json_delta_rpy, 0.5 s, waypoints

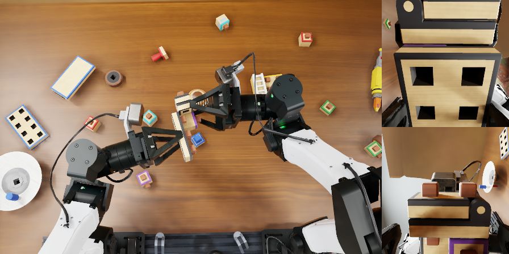R 280 17 255, -4 100 0, 6 0 -100, 85. L 217 57 252, 29 -96 3, -6 1 100, 63. Camera 33 30 903, 31 0 -95, -2 -100 0

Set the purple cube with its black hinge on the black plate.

{"right": {"position": {"x": 8.3, "y": 17.9, "z": 2.0}, "rotation": {"roll": -0.3, "pitch": -0.4, "yaw": -1.1}}, "left": {"position": {"x": -0.2, "y": 0.7, "z": 1.0}, "rotation": {"roll": -0.1, "pitch": 0.0, "yaw": 0.6}, "grip": 0.55}}
